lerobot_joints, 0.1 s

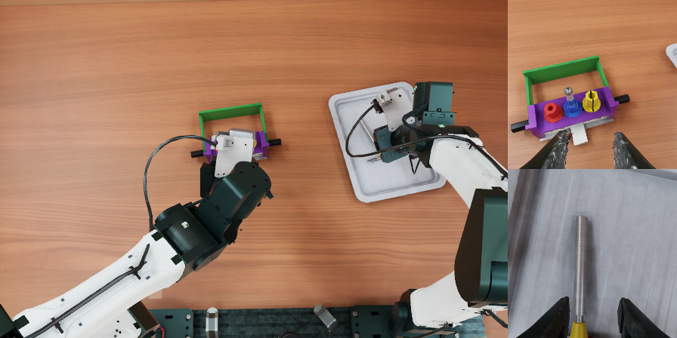R joints -4 99 53 -19 -11 -24, 375 -247 47, 43 15 -89, 37 -93 2, 29. L joints -49 70 42 -14 -30 -25, 287 52 175, 80 -14 -58, -17 -98 0, 27. Camera 17 19 892, 33 1 -95, -2 -100 -2
{"right_j1.pos": -3.9, "right_j2.pos": 98.8, "right_j3.pos": 52.7, "right_j4.pos": -19.2, "right_j5.pos": -10.5, "right_j6.pos": -24.3, "right_grip.pos": 34, "left_j1.pos": -49.2, "left_j2.pos": 70.0, "left_j3.pos": 41.8, "left_j4.pos": -13.6, "left_j5.pos": -30.3, "left_j6.pos": -24.9, "left_grip.pos": 31}

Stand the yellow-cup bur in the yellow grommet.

{"right_j1.pos": -2.6, "right_j2.pos": 100.3, "right_j3.pos": 50.8, "right_j4.pos": -18.2, "right_j5.pos": -9.3, "right_j6.pos": -22.9, "right_grip.pos": 34, "left_j1.pos": -49.2, "left_j2.pos": 70.0, "left_j3.pos": 41.8, "left_j4.pos": -13.6, "left_j5.pos": -30.3, "left_j6.pos": -24.9, "left_grip.pos": 31}
